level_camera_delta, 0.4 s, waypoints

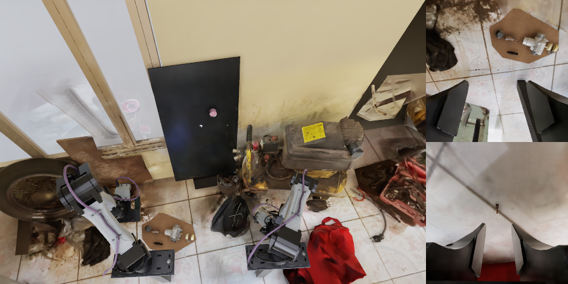R 284 1399 325, -15 98 9, 55 0 83, 39. L -396 1120 342, -1 92 39, 100 -1 5, 86. Camera 1443, -2 84 54, 100 2 0

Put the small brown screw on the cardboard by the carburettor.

R500500500500500500499 L500499503503500500501
